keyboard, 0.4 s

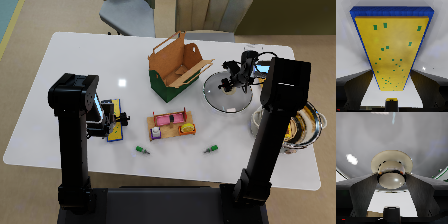R 295 827 493, -9 96 28, -95 0 -31, 43. L -258 898 352, -8 87 49, -99 0 -16, 70. Camera 912, 0 92 40, 100 0 0

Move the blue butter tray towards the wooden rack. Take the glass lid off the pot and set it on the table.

R> f31 k1 x43 L> w1 e1 z13
